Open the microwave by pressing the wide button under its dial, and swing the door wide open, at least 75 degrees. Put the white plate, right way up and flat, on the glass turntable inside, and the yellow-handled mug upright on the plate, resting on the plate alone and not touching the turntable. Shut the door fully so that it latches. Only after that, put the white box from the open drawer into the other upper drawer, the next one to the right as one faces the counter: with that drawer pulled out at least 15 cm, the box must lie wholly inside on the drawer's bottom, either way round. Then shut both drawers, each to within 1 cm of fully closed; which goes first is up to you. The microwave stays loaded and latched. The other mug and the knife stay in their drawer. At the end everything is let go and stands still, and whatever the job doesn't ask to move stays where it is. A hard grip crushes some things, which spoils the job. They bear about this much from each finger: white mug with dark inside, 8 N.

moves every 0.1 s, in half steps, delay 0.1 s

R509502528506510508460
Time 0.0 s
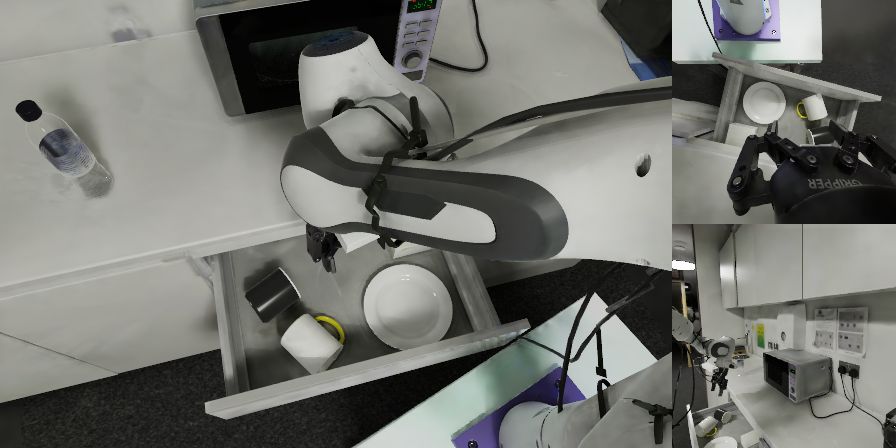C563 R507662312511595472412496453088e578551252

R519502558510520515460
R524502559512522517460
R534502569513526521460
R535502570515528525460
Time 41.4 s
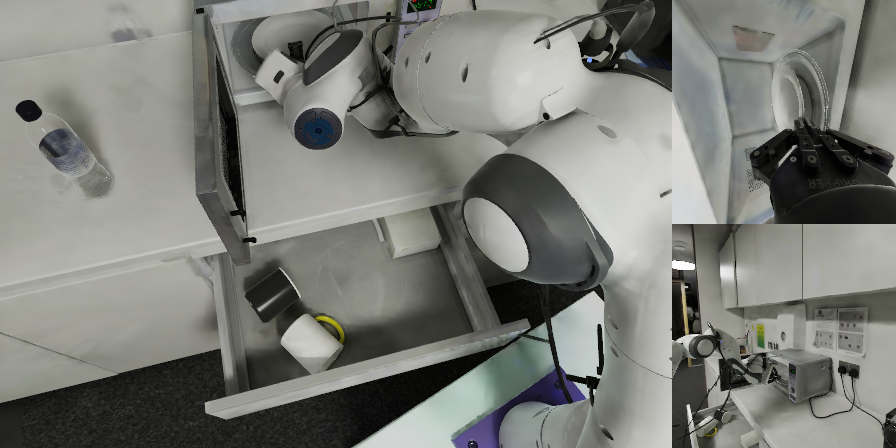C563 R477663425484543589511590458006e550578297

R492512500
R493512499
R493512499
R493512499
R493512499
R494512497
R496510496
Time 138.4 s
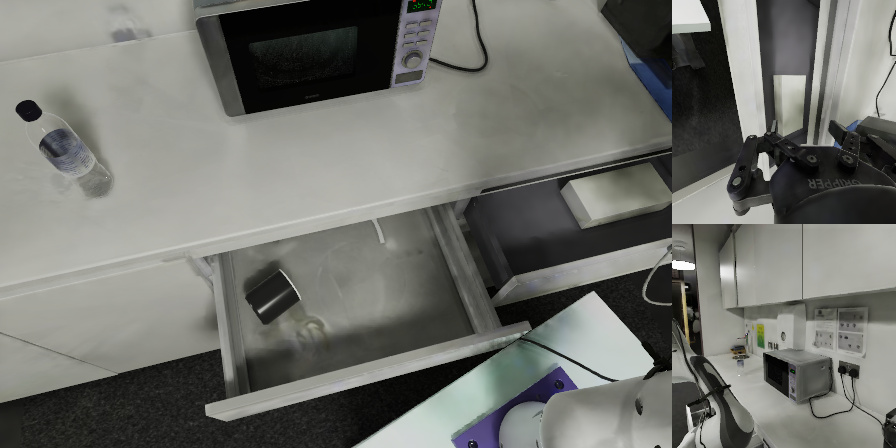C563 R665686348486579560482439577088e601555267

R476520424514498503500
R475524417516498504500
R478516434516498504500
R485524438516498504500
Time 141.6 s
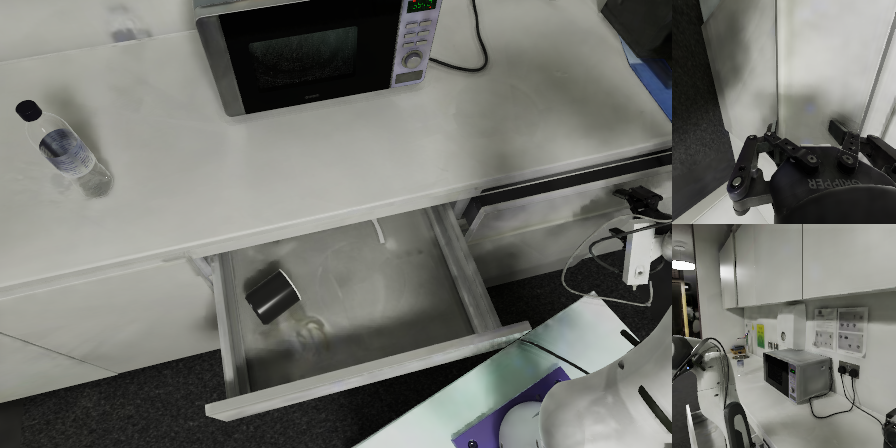C563 R653717370481564575484423562088e604576304

R488500550
R489500543
R491500541
R489500543
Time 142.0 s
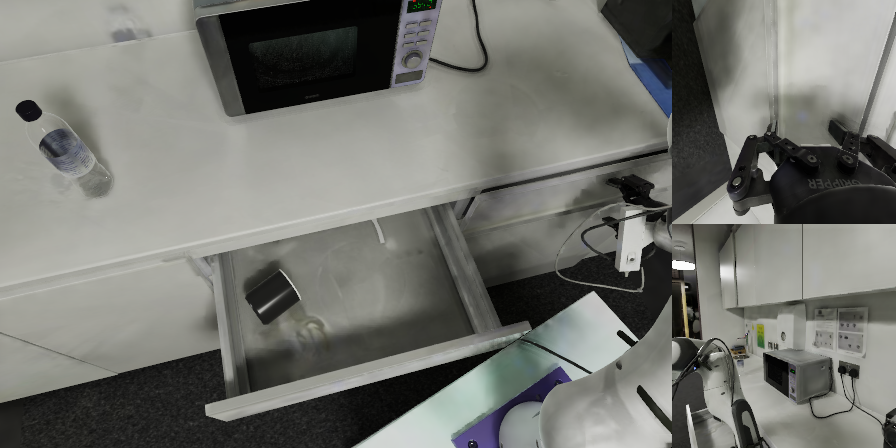C563 R651717375481564575484423562088e603577305

R492500534
R492498531
R499494501
R505490472496502499500
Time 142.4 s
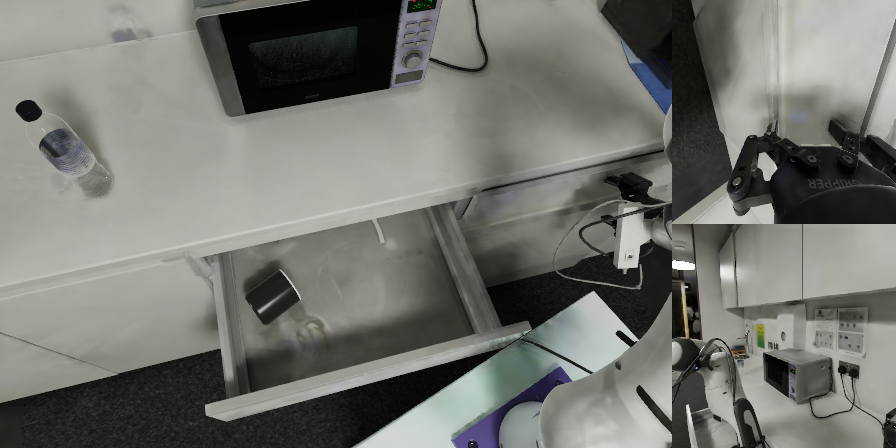C563 R652718375482564574484423562088e603577305

R508488463
R510476435493502499500
R511464414490500499500
R507456409490500499500
R496418404486500497500
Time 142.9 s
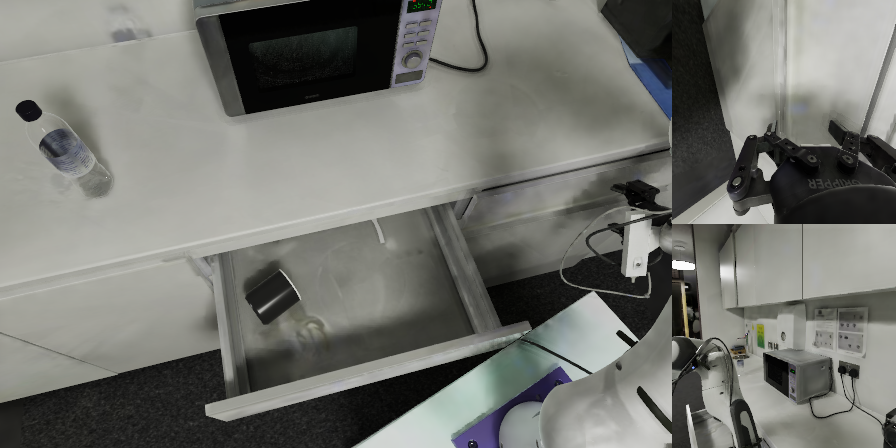C563 R655717367483567572483426565088e603574302

R484386401482500496500
R473356399479502496500
R466378426487502499500
R459372424489502500500
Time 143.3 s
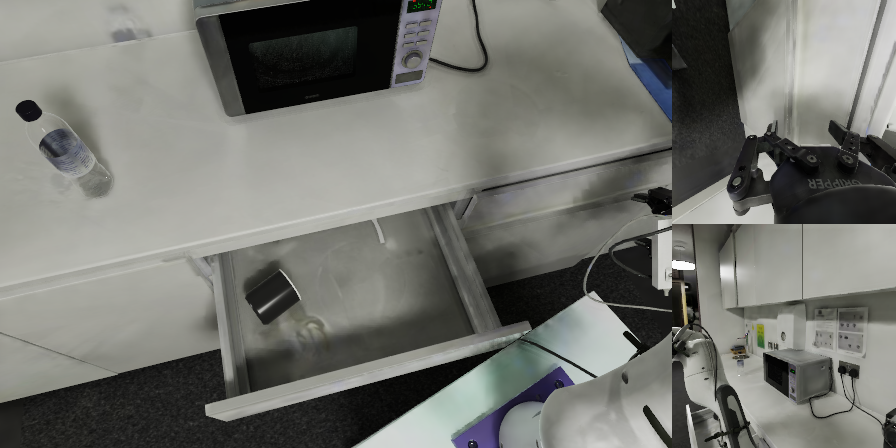C563 R657704356485575564481434573088e601564287

R457374412486502500500
R460364397480502498500
R462388427490502499500
R462418455e498476326
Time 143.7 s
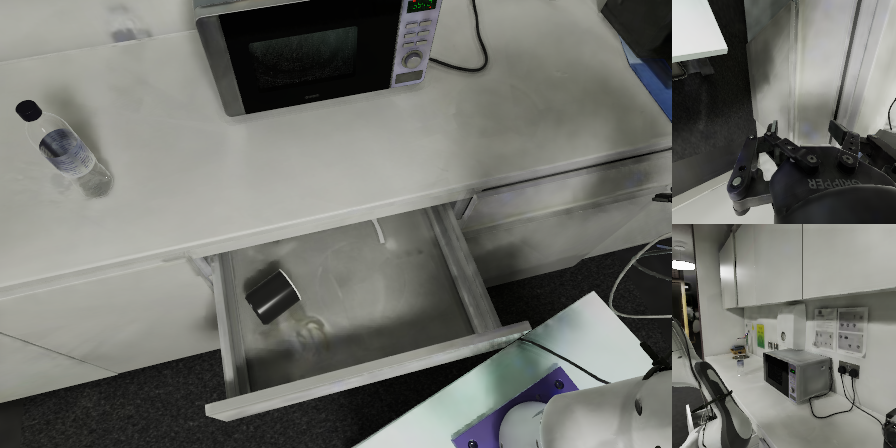C563 R655689345486583554479444580088e599554265

R468452472507502501500
R477482478
R486496480
R490500485
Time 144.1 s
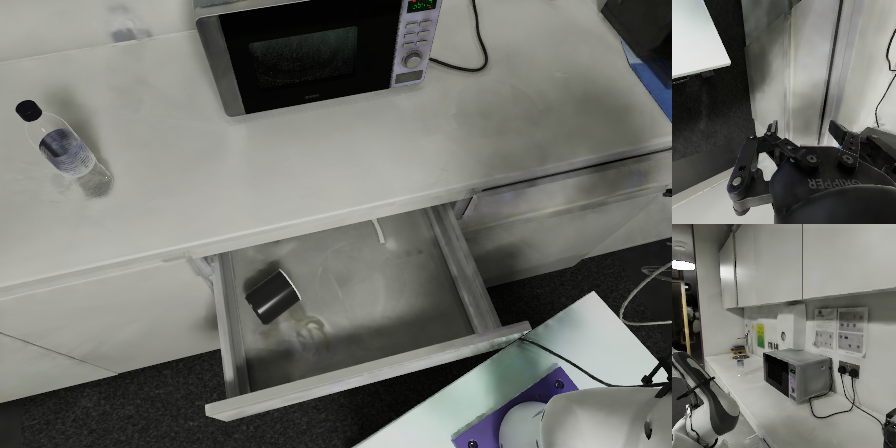C563 R652683343486581557480441578088e599552250

R493500485
R493496490
R493494493
R496494499
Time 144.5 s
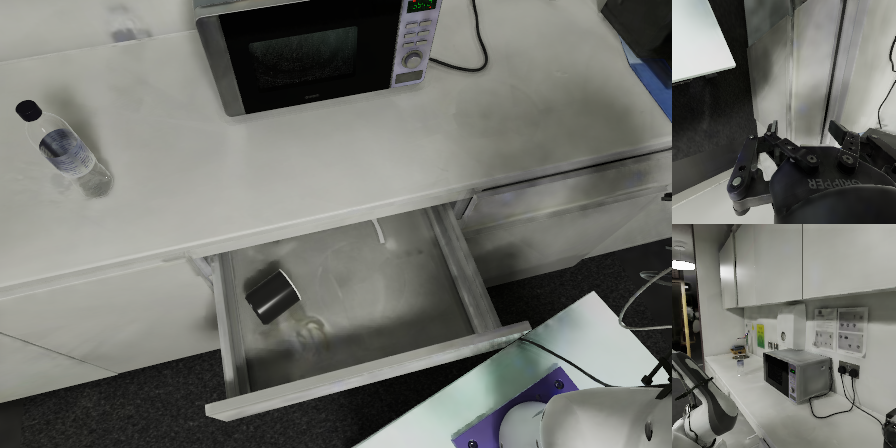C563 R651683341486581556480442579088e599552249

R497496500
hold
hold
hold
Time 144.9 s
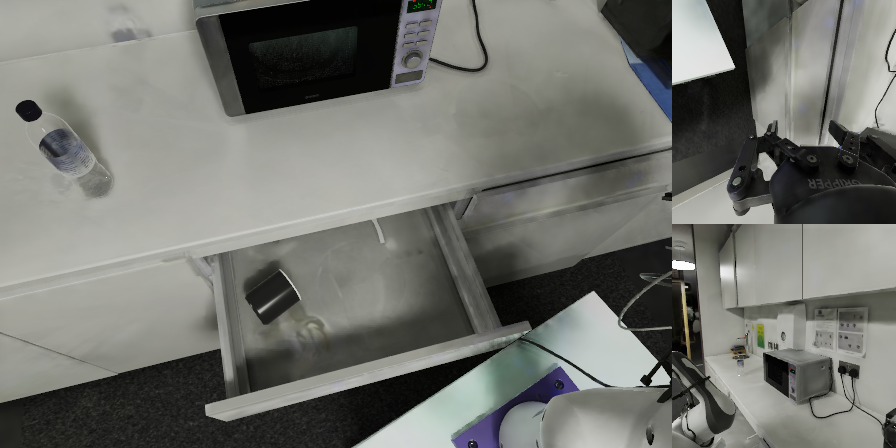C563 R651683341486581557480441578088e599552247

hold
R503504500
R503504500
R503504500
R503504500
R503504500
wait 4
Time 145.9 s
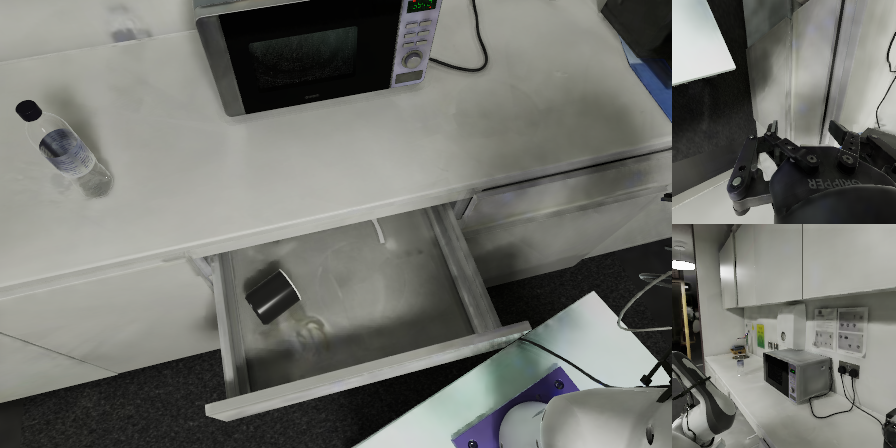C563 R651683341486581557480442579088e599552247

R501498504
R501498504
R501498504
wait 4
R486498509500498503500e499500501
R451498528499486504500e497500506
R392496554494470509500e493500513
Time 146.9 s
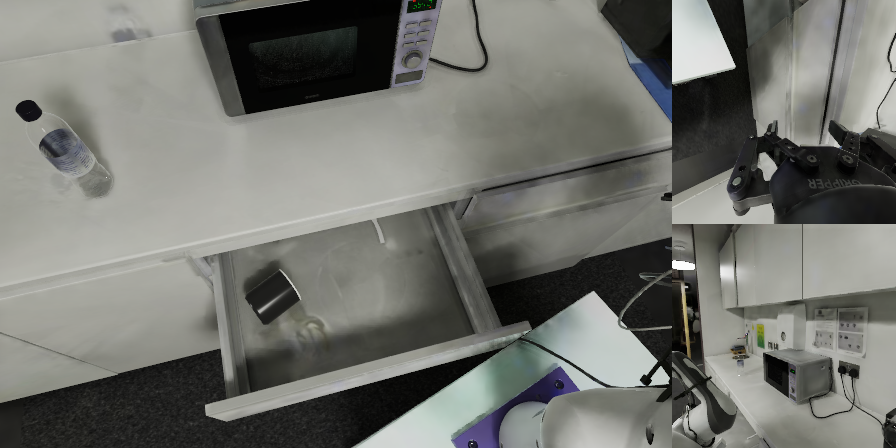C563 R650683342486581557479442579088e599552248

R317496577489448514500e486498520
R247498578480430517500e479498527
R300500552482446513500e483498520
R267506525473436510500e478498523
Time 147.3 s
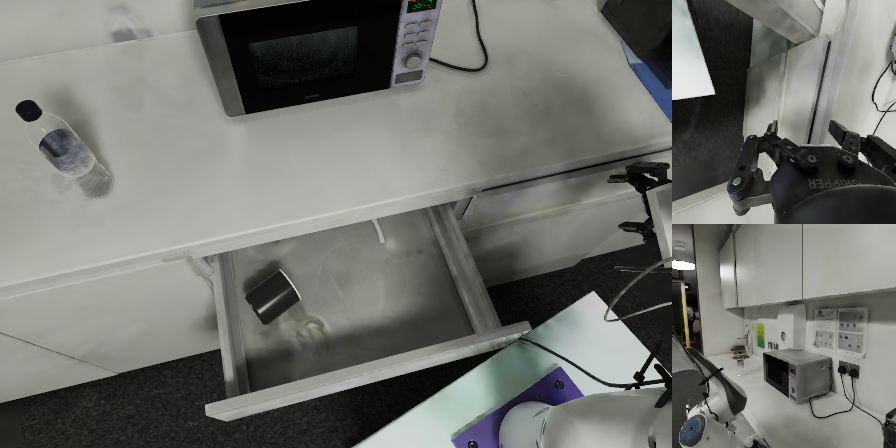C563 R620682354466583545461444573088e597552251

R223512485465420508500e474498525
R283508477469436506500e478498517
R249512438460426498500e471498519
R232518380450412488500e462498516
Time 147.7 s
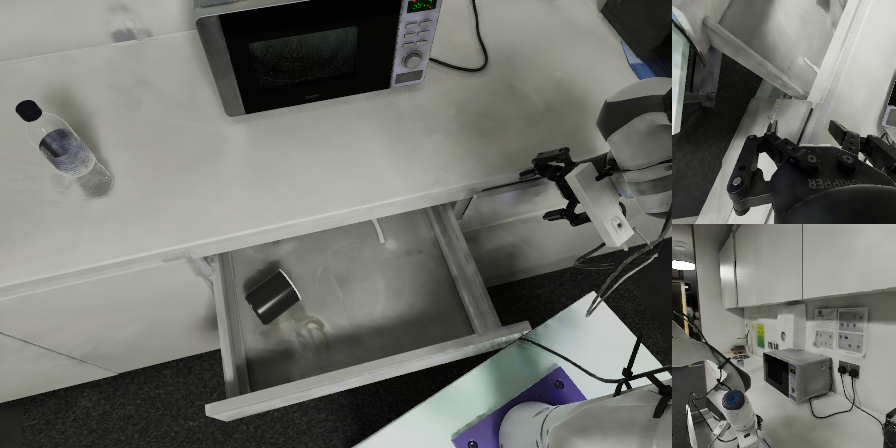C563 R583684352453586517437453563088e593551254

R299514392460430489500e470500510
R298518349456422474500e462500511
R323520301453410457500e456500505
R378514338463430464500e468500502
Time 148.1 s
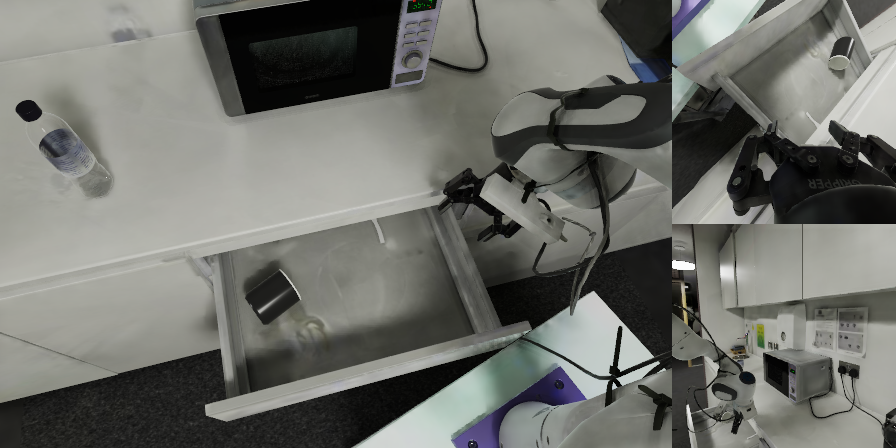C563 R548687331463590477411473537088e588551255

R398512315468424447500e462500496
R440506300476416433500e460500489
R471498286486404414500e457500481
R497486305505400405500e457500472
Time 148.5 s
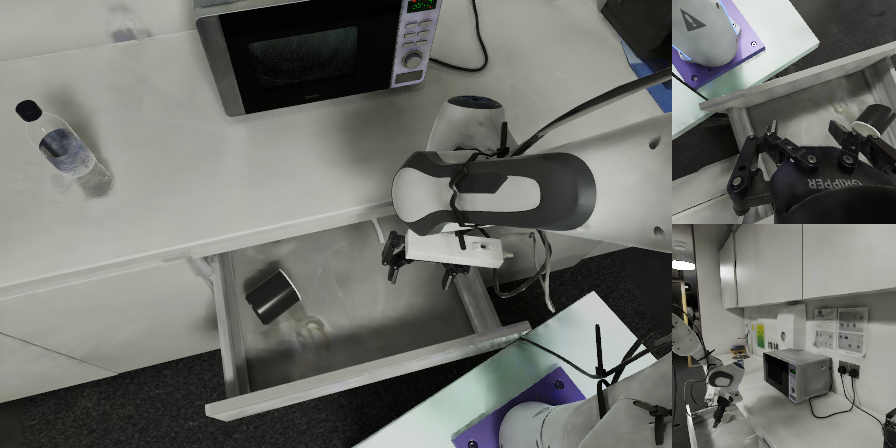C563 R532689301506590457400505496088e582551254

R520474347525404408500e461502468
R532462395542410416500e468502467
R533450437553420431500e475502468
R525444468556430445500e482502469
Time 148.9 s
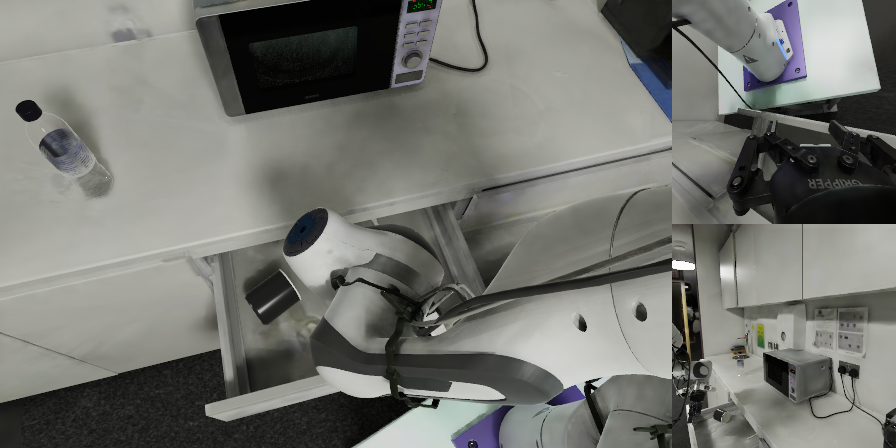C563 R534686278559580489425549455088e577551249

R514444488554442458500e490502473
R507450501548454471500e493502479
R506460508535470481500e494502486
R507472513521484487500e496500493
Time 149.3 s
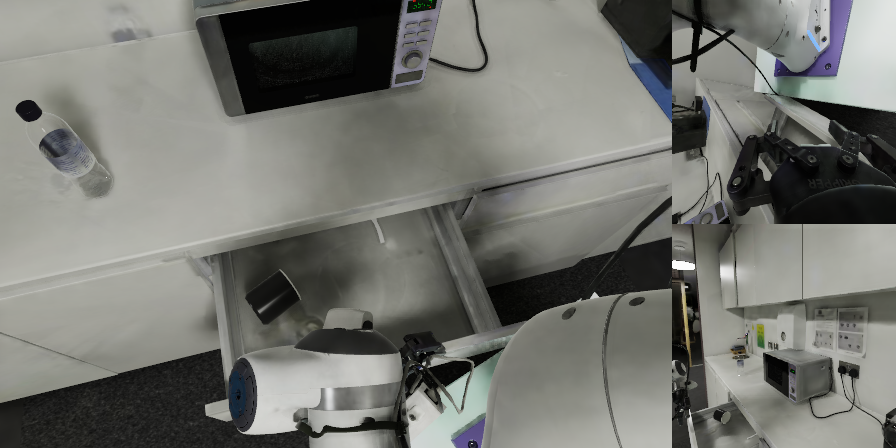C563 R534680275568569525447570452088e575552246

R509480514511494491500
R510484515507500493500
R509486514507500493500
R512486514507500493500
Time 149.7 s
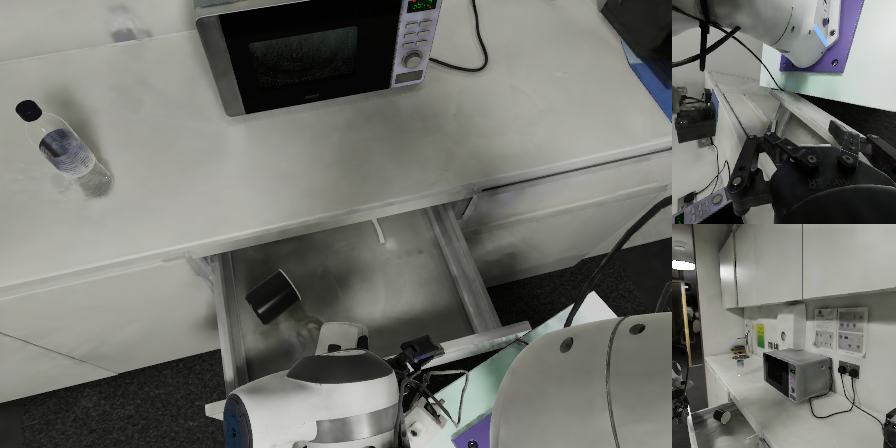C563 R534679275568567529449572453088e575552245

R510486513507500493500
R509490508504500496500
R506492506
R503496503
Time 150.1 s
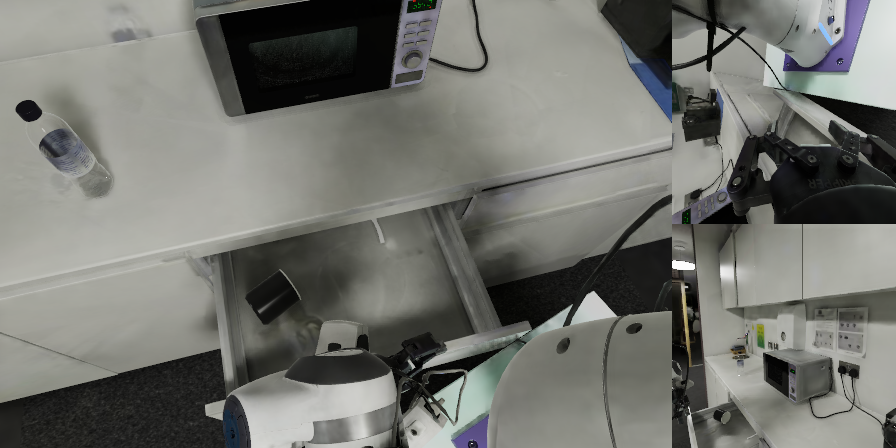C563 R535677276570565530451574454088e575552245

hold
hold
hold
R500530500
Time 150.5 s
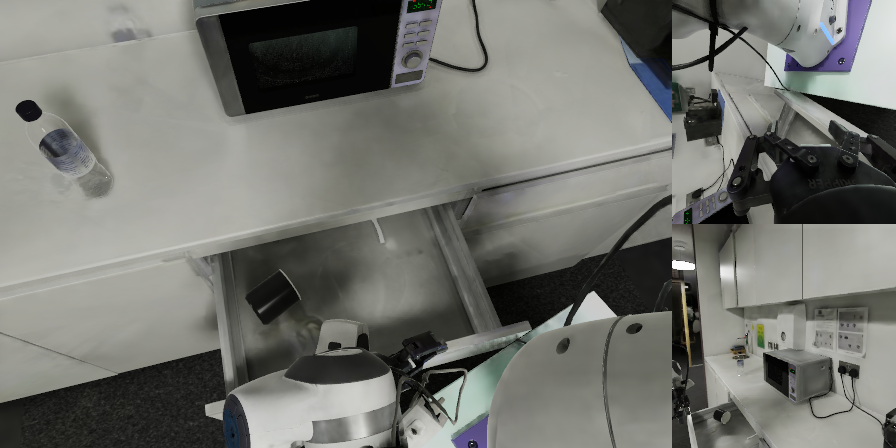C563 R535677277570565530451574454088e573552246

R500560503
R500578503
R500600500
R501610499
R501604499
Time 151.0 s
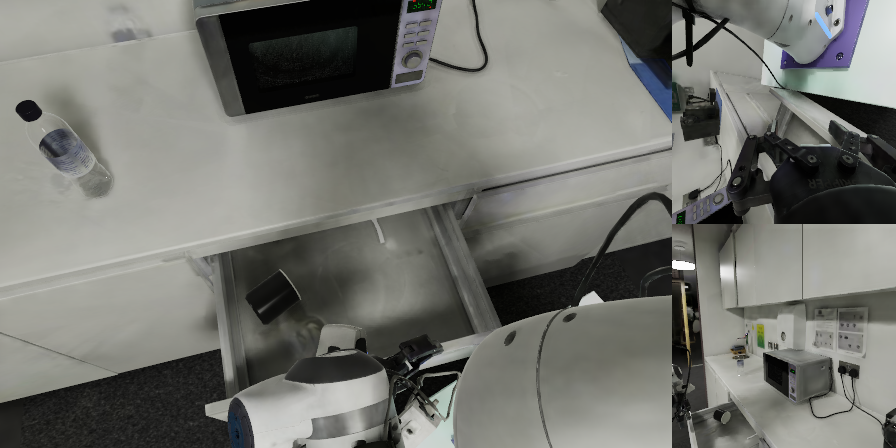C563 R535687277570564531452575455088e566553249

R499596507499502501500
R496588518
R491566527501504504500
R488548530503504506500
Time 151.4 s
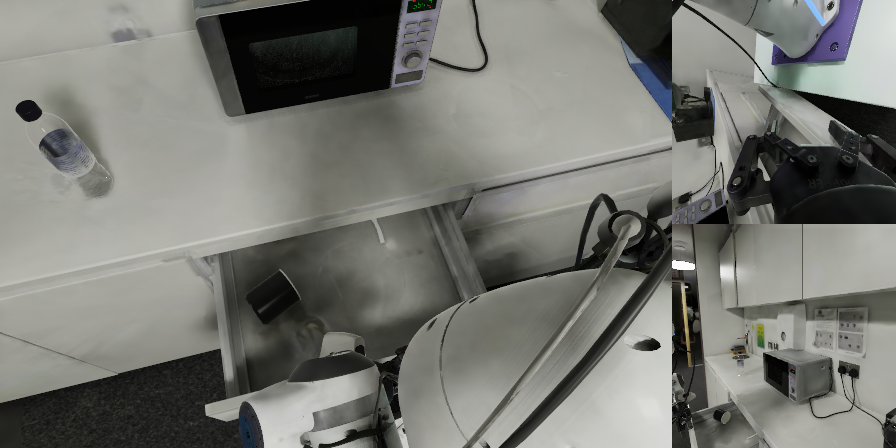C563 R535698279571563532452576455088e557557254

R486532531502504507500
R485524533503504508500
R485520541507504510500
R485518550510504513500
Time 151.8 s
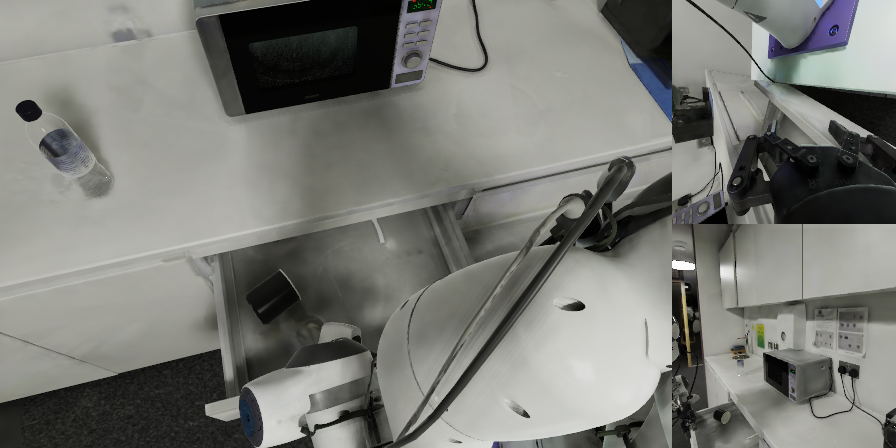C563 R534701283571563532451576458088e553558257

R480518570516506515500
R477516584522506518500
R475516598524508521500
R474516605529510522500
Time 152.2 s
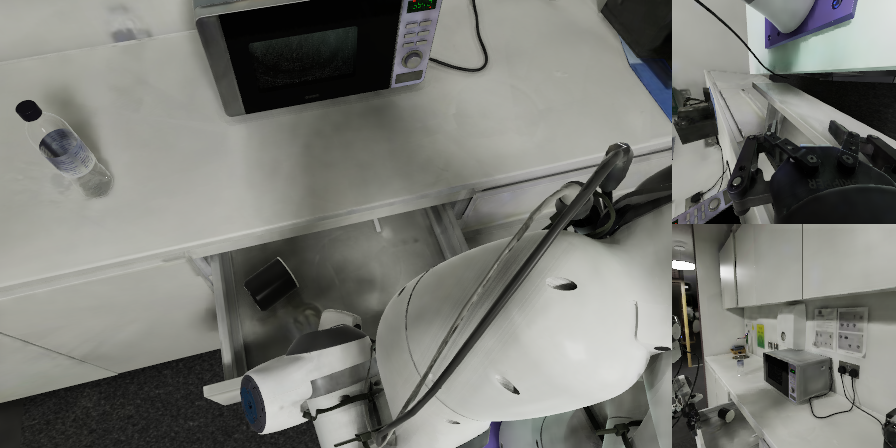C563 R532701293568564537446577467088e553559259

R477514584522508518500
R476514585523508517500
R476514585524508518500
R476514582524508518500
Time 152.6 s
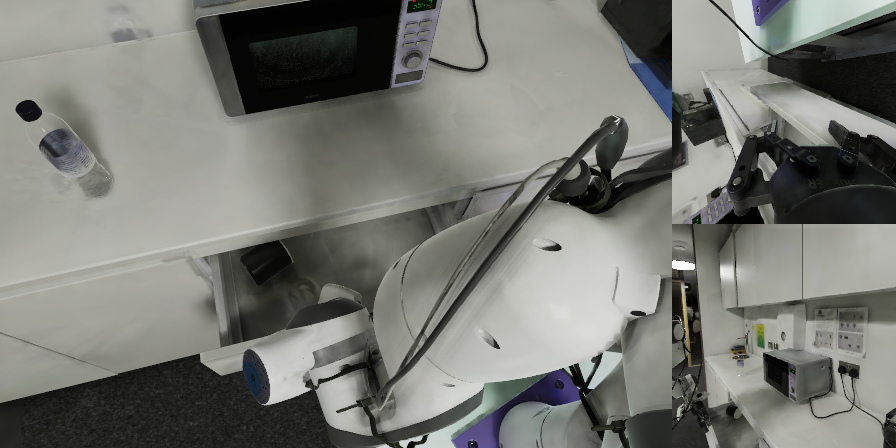C563 R529701305565563543439576479088e552560262

R475514592527508518500
R473514599527508518500
R475514595526508517500
R473514599527508518500
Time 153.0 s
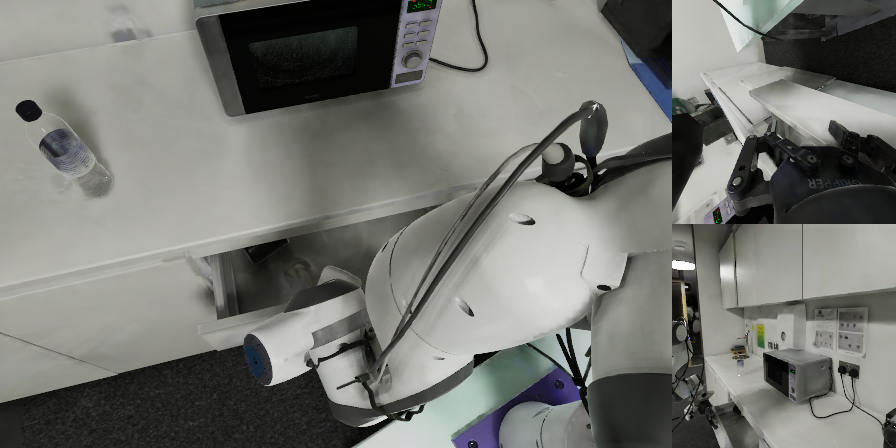C563 R526702317562561549433574492088e549562265

R471514602529508519500
R475514590526506517500
R475514592526506517500
R473514594526508517500
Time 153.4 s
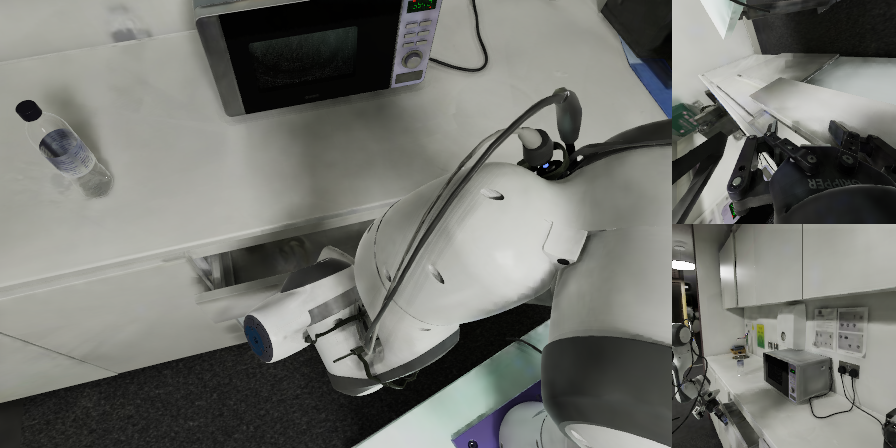C563 R523702330560558556428569505088e546565268

R473514591526508517500
R475514590524506515500
R477514578519504510500
R480514567513502507500
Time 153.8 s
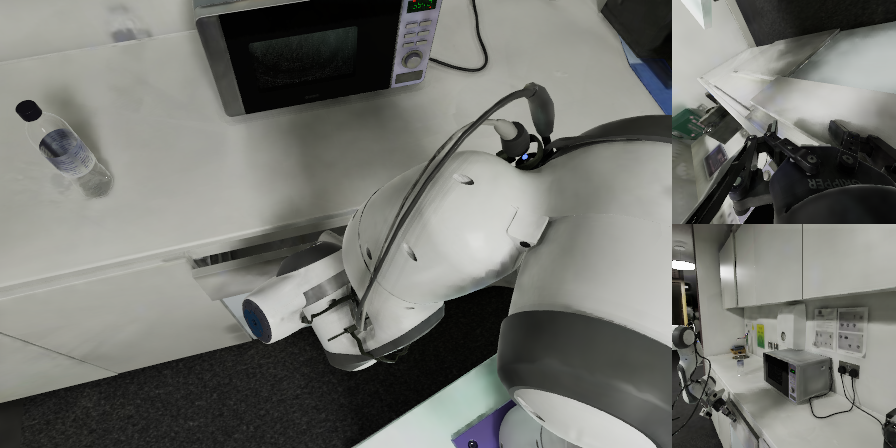C563 R521703341559554560425563517088e543568272

R483512555509502506500
R485512547504500504500
R487512543
R487512543503498503500
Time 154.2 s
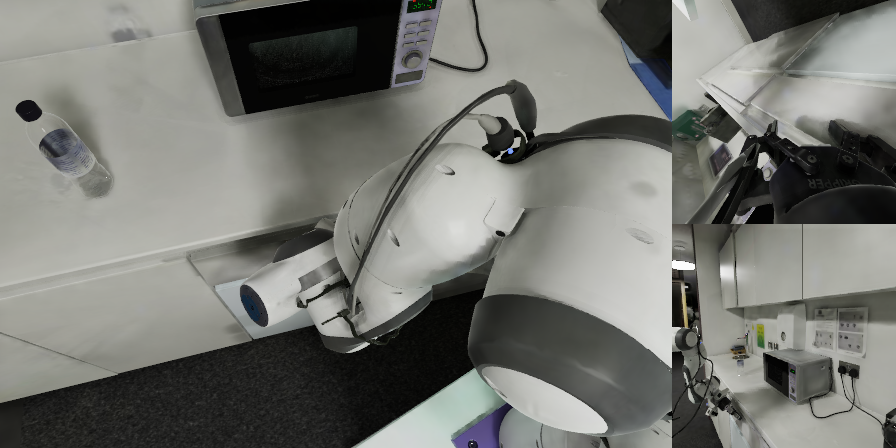C563 R519703347559552561424562521088e541570274

R486510537
R486510537
R493496510496496501500
R501482484489494497500
R501480479489494497500
R508470457482494496500
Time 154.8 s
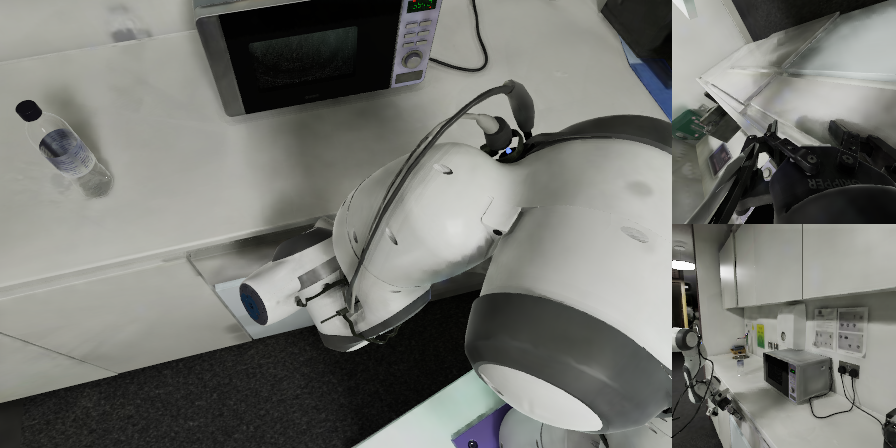C563 R519702347559553562424562519088e541569273

R516466437480494495500
R524464426479494493500
R526470436483496495500
R526474442483496495500
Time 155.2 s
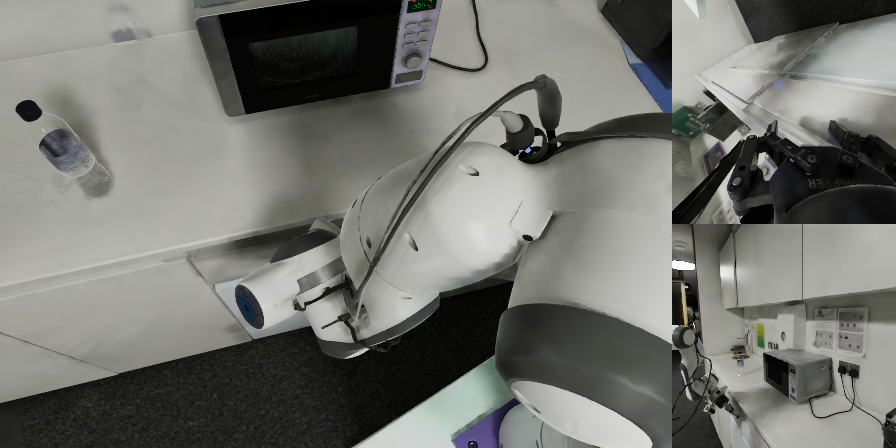C563 R518698342558555560425564513088e545566271

R526478447483496495500
R525480449483498495500
R523482450486498495500
R522484454487498496500
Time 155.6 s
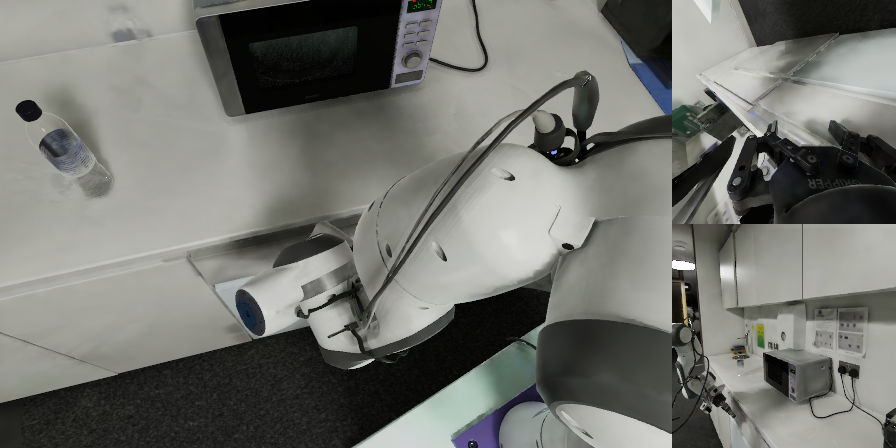C563 R520696337558557558426566510088e548563268

R519486457487498496500
R521486459487498496500
R519486460487498496500
R518488462490496496500
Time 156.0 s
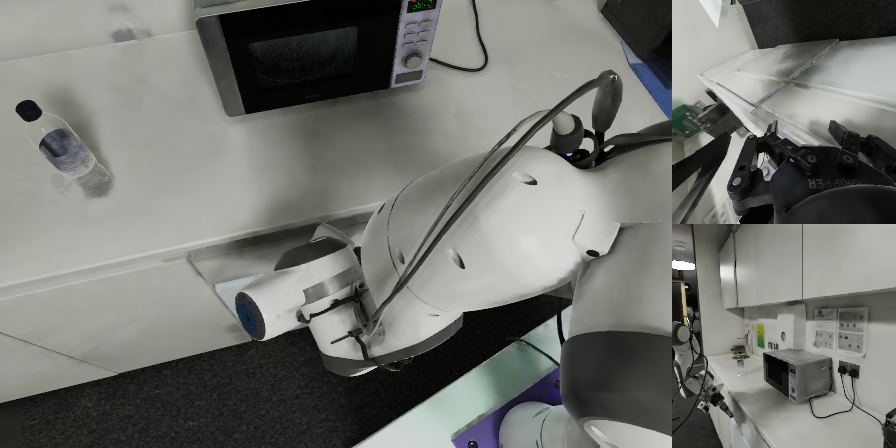C563 R521694334559558556426567508088e550562267

R516490466491498497500
R515494470491498497500
R514496474491498497500
R514496477491498497500
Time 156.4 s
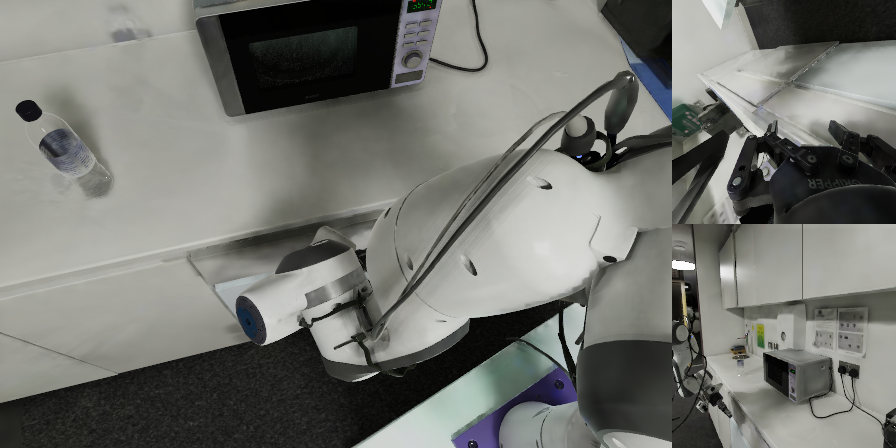C563 R521694333558558557426567507088e551561266

R514496477491500497500
R514496477491500497500
R511496483494500497500
R508496489
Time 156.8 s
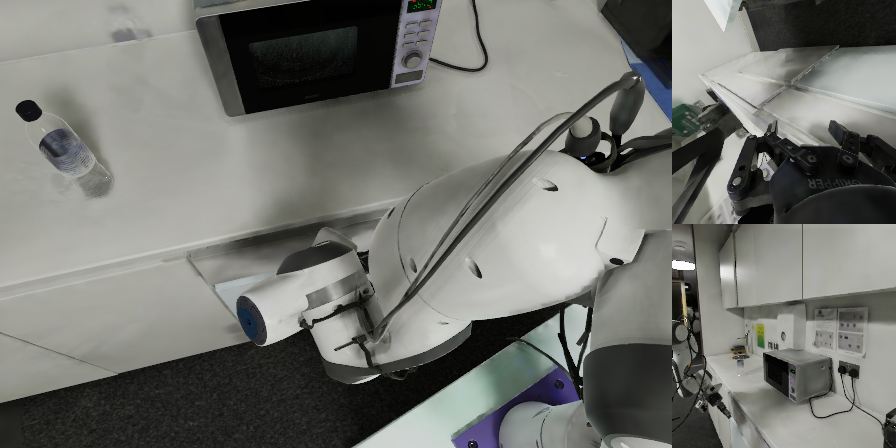C563 R522694331559559555427568505088e552561265

R506498494
hold
hold
R499502504
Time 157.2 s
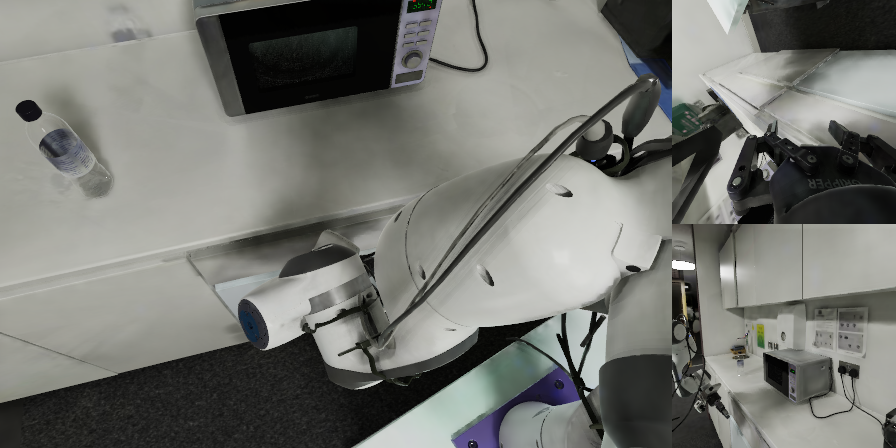C563 R523693330559559555427569504088e553560264

R499502504
R497502503
R496502501
R496502501
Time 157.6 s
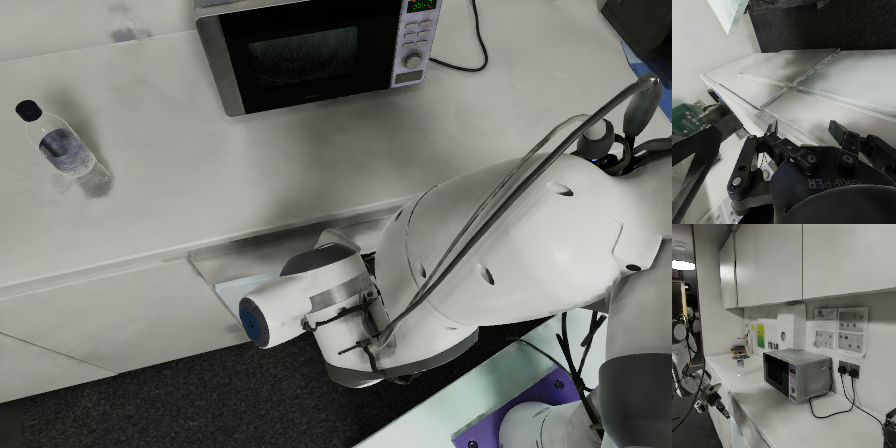C563 R523693330559559554428569504088e553560264

R496502501
R496502501
R496502501
R497502503
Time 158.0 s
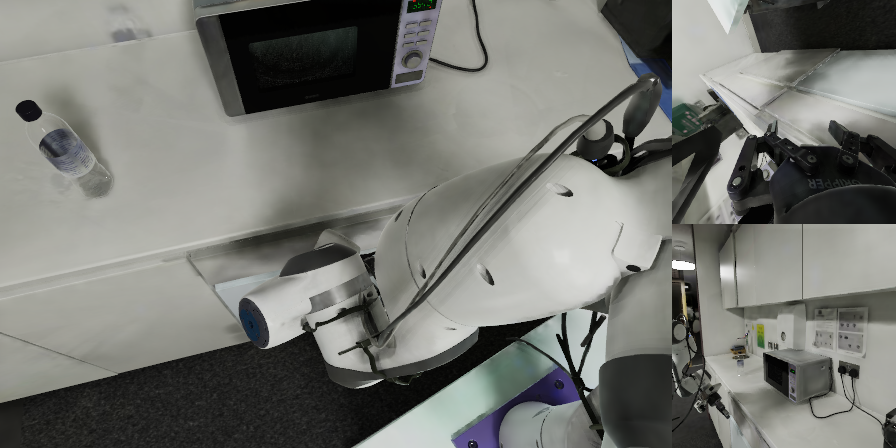C563 R523693330559559555428569504088e553560264

R497502503
R499502501
hold
hold
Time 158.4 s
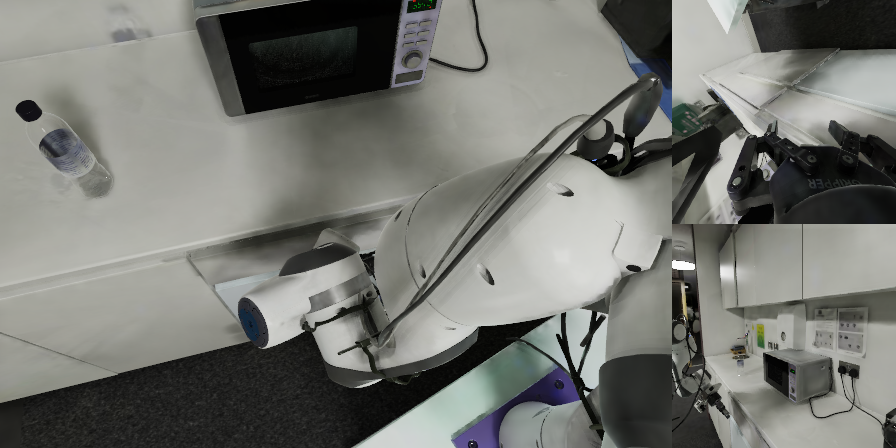C563 R523693330559559555427569504088e553560264

hold
hold
hold
hold
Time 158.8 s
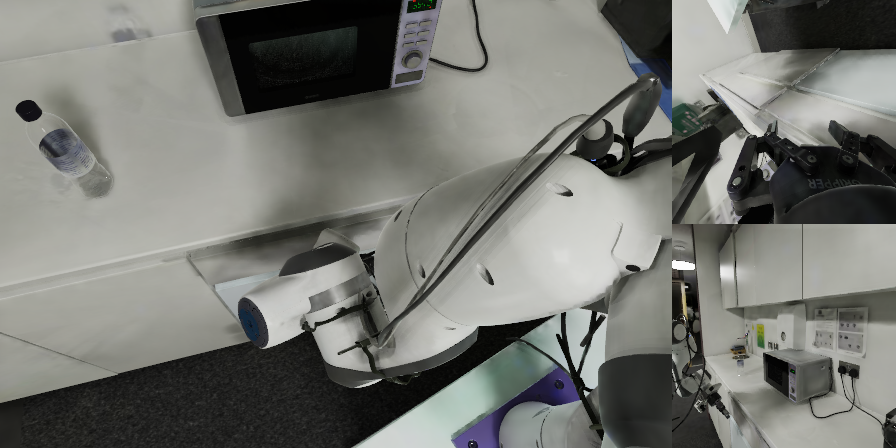C563 R523693330559559555427569504088e553560264

done
